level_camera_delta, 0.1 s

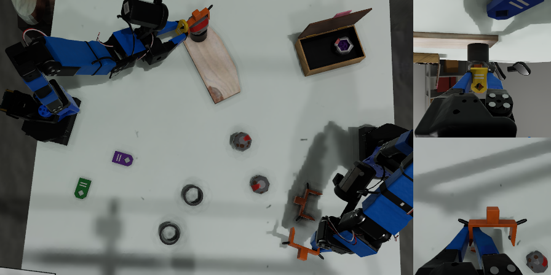R 192 645 -86, -22 93 -30, -93 -11 35, 4. L -60 653 324, 75 42 51, -56 0 83, 22. Camera 722, 0 99 16, 100 0 0

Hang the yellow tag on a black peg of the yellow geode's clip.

R500500500500500500496 L500501500500500500514
